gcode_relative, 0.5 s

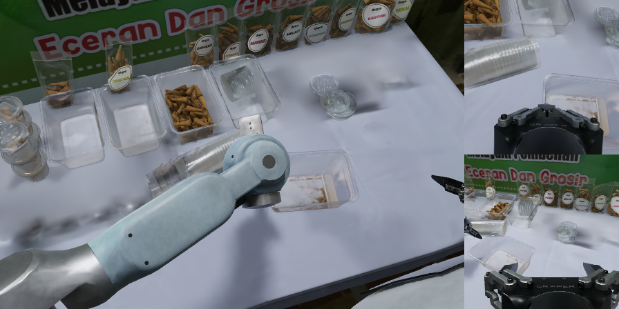R 303 -318 235, 78 24 -57, 28 -96 -1, 104. L 449 -26 93, 37 -27 -89, -23 -95 19, 0. Camera 66 188 872, 50 -18 -85, -32 -95 1

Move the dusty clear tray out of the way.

T2 G91 G1 X-5.0 Y-2.4 Z-16.3 A0.1 B-0.2 C0.2 S30.0
